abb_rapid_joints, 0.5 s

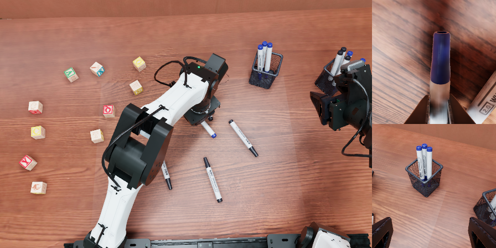R joints -21 68 53 -29 -33 -27, 340 -286 233, 76 28 -59, 34 -94 0, 65. L joints -33 135 103 -58 0 -68, 376 7 17, 0 -1 -100, 58 -82 1, 14. Camera 29 32 896, 35 2 -94, -3 -100 -3
T_ROB_R: MoveAbsJ [-20.5,68.3,53.0,-28.8,-32.8,-27.1], vmax, fine, tool0;
T_ROB_R: g_MoveTo 65.0;
T_ROB_L: MoveAbsJ [-32.6,134.7,103.3,-58.4,0.1,-68.2], vmax, fine, tool0;
T_ROB_L: g_MoveTo 13.7;

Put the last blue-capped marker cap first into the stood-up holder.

T_ROB_R: MoveAbsJ [-9.9,64.5,45.1,-11.7,-40.5,-12.2], vmax, fine, tool0;
T_ROB_R: g_MoveTo 65.5;
T_ROB_L: MoveAbsJ [-31.4,130.1,112.7,-70.4,2.9,-68.8], vmax, fine, tool0;
T_ROB_L: g_MoveTo 10.3;
